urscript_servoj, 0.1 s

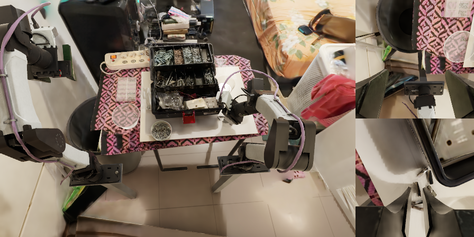R joints -8 68 33 -43 -38 -72, 199 -261 23, 24 59 -77, 92 -38 -1, 17. L joints 11 85 110 -88 5 10, 269 352 287, 46 -1 -89, -1 -100 1, 87. Camera -199 -20 836, 46 -3 -89, -7 -100 -1
servoj([-0.1469, 1.1937, 0.5727, -0.7579, -0.6713, -1.2570]) # right
rq_move(205) # right
servoj([0.1882, 1.4799, 1.9137, -1.5350, 0.0946, 0.1710]) # left
rq_move(0) # left

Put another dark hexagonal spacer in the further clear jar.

servoj([-0.1499, 1.2005, 0.5594, -0.7388, -0.6666, -1.2557]) # right
rq_move(204) # right
